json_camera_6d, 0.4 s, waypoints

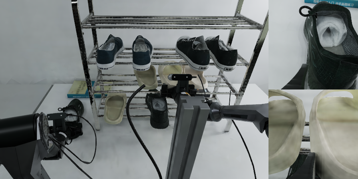R 176 -18 799, -2 -38 92, 100 0 2, 84. L -295 161 807, -14 -17 98, 99 -10 12, 93. Camera 678, 0 -83 -56
{"right": {"position": [0.176, -0.018, 0.799], "rotation": [0.003, -0.925, -0.380, 1.000, -0.003, 0.017], "gripper": 0.084}, "left": {"position": [-0.295, 0.161, 0.807], "rotation": [-0.076, -0.981, -0.178, 0.988, -0.098, 0.122], "gripper": 0.093}}

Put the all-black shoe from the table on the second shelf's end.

{"right": {"position": [0.179, -0.006, 0.749], "rotation": [0.016, -0.895, -0.445, 0.996, -0.023, 0.081], "gripper": 0.043}, "left": {"position": [-0.302, 0.163, 0.870], "rotation": [-0.068, -0.979, -0.194, 0.987, -0.094, 0.128], "gripper": 0.094}}
